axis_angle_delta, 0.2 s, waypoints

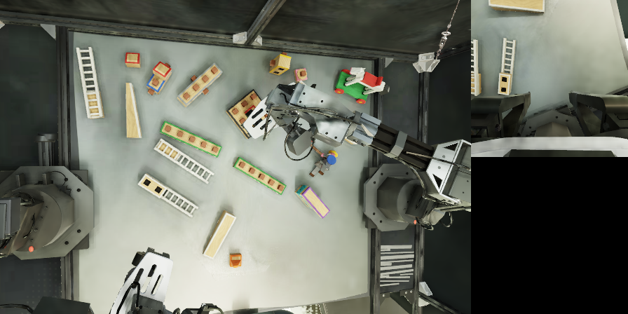R 233 -22 55, -1 -2 -100, 65 -76 1, 34. L -83 248 198, -4 0 -100, -91 41 3, 50. Camera 144 198 711, -3 -24 -97, 1 -97 24

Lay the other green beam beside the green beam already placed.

right position: -8.7 -2.9 10.7; rotation: 0.11 -0.05 -0.99 15.0; gripper: 3.6
left position: 13.5 -11.4 -6.1; rotation: -0.18 0.71 0.68 1.1; gripper: 5.0
